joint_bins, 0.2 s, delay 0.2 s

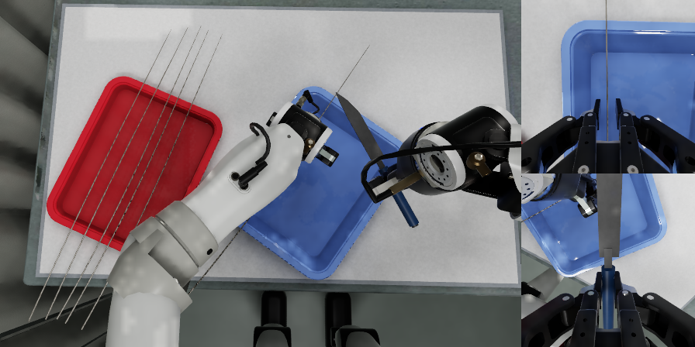R joints -84 -23 93 -99 -10 44 70, 374 -68 242, -1 7 -100, 50 -86 -7, 15. L joints -55 6 -74 -53 -30 11 -62, 469 39 68, 18 -14 -97, -56 -83 1, 22. Camera 290 113 837, 15 1 -99, 2 -100 -1

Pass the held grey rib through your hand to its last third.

127 130 129 131 126 127 131 0 130 118 126 152 128 117 140 68
